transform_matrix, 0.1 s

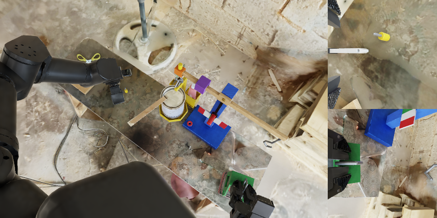R 336 -208 142, 71 19 -68, 25 -97 -2, 12. L 438 518 64, 27 36 -90, -79 62 1, 82. Camera 148 18 995, 29 21 -93, 58 -81 0
right matrix: 0.660 0.248 0.709 0.336 0.157 -0.969 0.193 -0.208 0.735 -0.016 -0.678 0.142; gripper: 0.012
left matrix: -0.557 -0.787 0.267 0.438 -0.702 0.617 0.355 0.518 -0.445 0.010 -0.896 0.064; gripper: 0.082

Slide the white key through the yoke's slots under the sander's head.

right matrix: 0.660 0.248 0.710 0.336 0.156 -0.969 0.193 -0.208 0.735 -0.016 -0.678 0.142; gripper: 0.000
left matrix: -0.557 -0.786 0.269 0.438 -0.701 0.618 0.355 0.518 -0.445 0.009 -0.895 0.064; gripper: 0.078
